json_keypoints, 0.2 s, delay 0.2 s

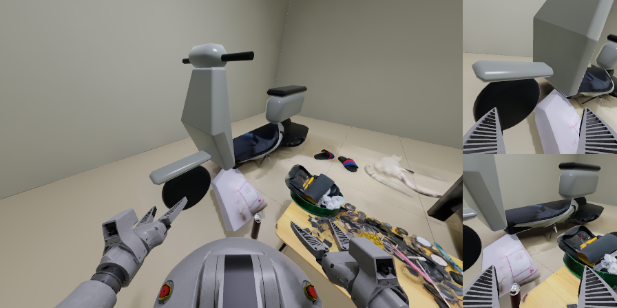R 280 -252 222, 93 3 -37, 4 -100 2, 119. L 347 259 234, 94 -3 -34, 9 -94 32, 119. Base. Head 0 33. Camera 38 24 666, 84 0 -54, 0 -100 0
{"right": {"points": [168.4, -255.1, 266.0, 277.4, -182.1, 220.7, 282.8, -321.2, 223.5]}, "left": {"points": [234.1, 262.3, 275.1, 353.0, 193.4, 255.7, 340.5, 325.1, 211.7]}, "base": [0.0, 0.0, 0.000], "head": [0.000, 0.574]}

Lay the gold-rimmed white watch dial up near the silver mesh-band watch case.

{"right": {"points": [168.6, -255.2, 265.8, 277.5, -182.2, 220.6, 282.9, -321.2, 223.3]}, "left": {"points": [234.2, 262.4, 275.0, 353.1, 193.6, 255.5, 340.6, 325.0, 211.6]}, "base": [14.9, 2.9, 0.017]}
